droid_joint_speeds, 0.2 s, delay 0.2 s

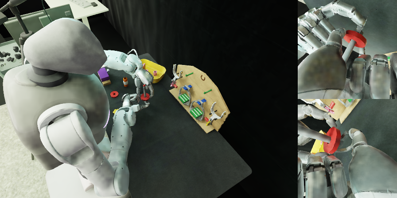R joints 20 -26 32 104 96 1 9, 407 38 98, 100 1 -7, 0 -100 -9, 64, tips -58 -60 202, -56 -139 201, -27 -79 96, -7 -82 91, 12 -87 82. L joints 58 -44 23 88 -111 19 24, 415 50 114, -27 -40 -88, 80 -59 3, 54, tips -56 64 197, -56 130 198, -26 79 97, -7 82 92, 11 86 82. Camera 86 -554 926, 32 54 -78, 86 -51 0

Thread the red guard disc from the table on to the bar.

[0.00, 0.00, 0.00, 0.00, 0.00, 0.00, 0.00, 0.78, 0.000, 0.000, 0.000, 0.000, 0.000, 0.000, 0.000, 0.000, 0.000, 0.000, 0.000, 0.000, 0.000, 0.000, 0.000, -0.02, -0.01, 0.00, 0.01, -0.01, -0.05, 0.01, 0.27, -0.014, -0.033, 0.001, -0.011, 0.028, 0.001, 0.000, 0.000, 0.000, 0.000, 0.000, 0.000, 0.000, 0.000, 0.000]
